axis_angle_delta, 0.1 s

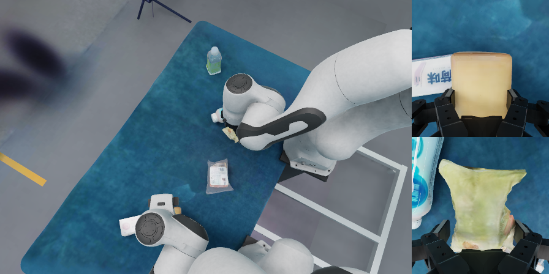R 274 -154 99, -11 5 -99, -88 46 12, 80. L 332 252 86, -1 0 -100, -86 -51 1, 59. Camera 241 163 989, 13 -27 -95, -89 -45 0

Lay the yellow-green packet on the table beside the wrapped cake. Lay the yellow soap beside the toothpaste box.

right position: -1.8 2.5 -0.7; rotation: -0.16 -0.34 0.93 1.6; gripper: 8.0
left position: -0.6 3.4 0.0; rotation: 0.65 -0.45 -0.62 0.3; gripper: 2.0
